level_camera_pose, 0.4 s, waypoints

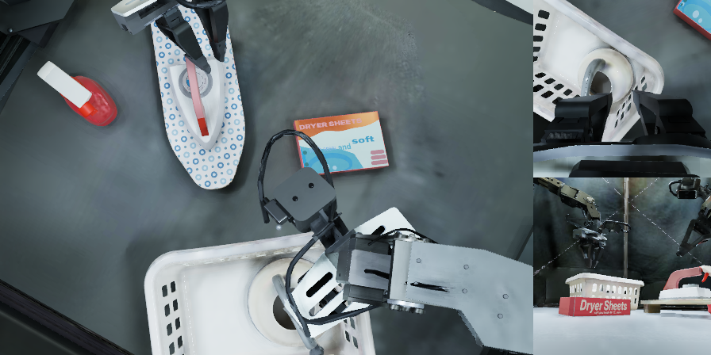R -65 613 189, 35 65 -68, 76 22 61, 15. L 75 604 -71, -16 98 -10, 76 18 62, 23. Camera 759, 0 100 7, 100 0 0
R484653297535565432576522561015 L519651232484598490576518562023

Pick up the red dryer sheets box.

R487654292542569441562526574006 L526651246471594482564533569016
